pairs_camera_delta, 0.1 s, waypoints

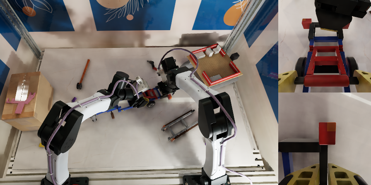R 139 -12 993, -8 24 97, 93 -33 16, 8. L 25 8 938, 75 0 66, 38 82 -44, 67. Camera 905, 0 -48 -88

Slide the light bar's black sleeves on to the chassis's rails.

R: position x=-11 y=+4 z=-3 rotation rx=-0.7 ry=-2.2 rz=-0.2 grip=-8 | L: position x=+6 y=-5 z=-5 rotation rx=+1.1 ry=+1.2 rz=+0.0 grip=-41
